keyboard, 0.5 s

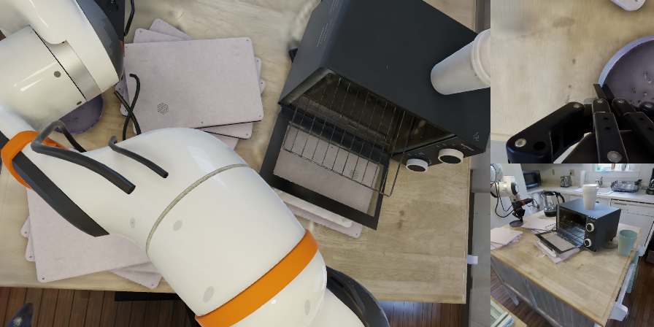R -141 713 222, 0 100 0, 2 0 -100, 3. Camera 735, 26 96 8, 97 -26 0

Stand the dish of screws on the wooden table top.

> f8 x3
